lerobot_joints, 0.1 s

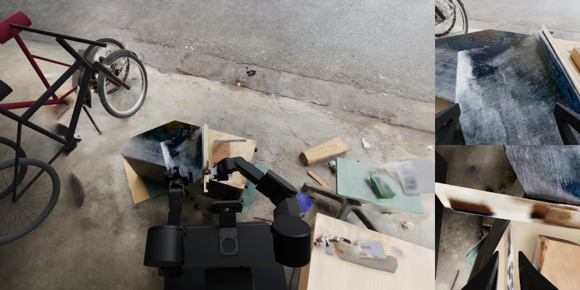R joints -42 14 55 -81 -36 49 70, 412 27 44, 9 37 -92, 98 12 14, 20. L joints -4 -5 1 105 5 -1 -31, 449 219 79, 94 -3 -34, -3 -100 0, 99. Camera -109 36 1225, 52 -2 -85, -5 -100 -1
{"right_j1.pos": -41.5, "right_j2.pos": 13.8, "right_j3.pos": 55.3, "right_j4.pos": -80.8, "right_j5.pos": -36.0, "right_j6.pos": 48.5, "right_j7.pos": 69.8, "right_grip.pos": 20, "left_j1.pos": -3.6, "left_j2.pos": -4.6, "left_j3.pos": 0.5, "left_j4.pos": 104.9, "left_j5.pos": 5.3, "left_j6.pos": -0.7, "left_j7.pos": -31.3, "left_grip.pos": 99}

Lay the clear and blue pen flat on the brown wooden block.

{"right_j1.pos": -41.8, "right_j2.pos": 14.6, "right_j3.pos": 55.1, "right_j4.pos": -81.5, "right_j5.pos": -35.6, "right_j6.pos": 48.3, "right_j7.pos": 70.0, "right_grip.pos": 21, "left_j1.pos": -3.6, "left_j2.pos": -4.6, "left_j3.pos": 0.5, "left_j4.pos": 104.9, "left_j5.pos": 5.3, "left_j6.pos": -0.7, "left_j7.pos": -31.3, "left_grip.pos": 99}
